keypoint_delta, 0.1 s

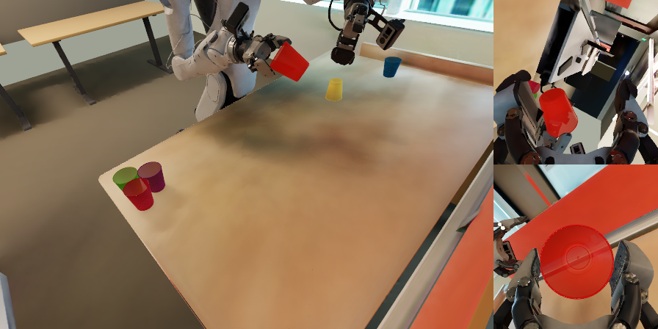R 63 248 676, 64 -13 -76, -60 54 -59, 80. L 230 239 667, -32 41 -85, 12 -88 -47, 87. Camera 616, -6 67 74, 100 8 0

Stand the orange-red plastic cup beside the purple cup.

R433543470495557475485534504 L500500500500496498500504502
